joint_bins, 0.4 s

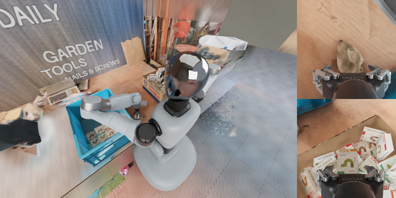R joints -141 -11 104 86 39 -34 -65, 501 -405 215, 28 39 -88, 81 -58 0, 89. L joints 146 63 -91 -113 -20 37 52, 357 30 53, 5 -5 -100, -74 67 -7, 102. Camera -190 343 991, 52 -43 -74, -63 -77 0

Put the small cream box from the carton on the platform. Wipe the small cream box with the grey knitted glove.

125 120 125 131 128 120 137 220 131 135 130 142 121 125 137 255
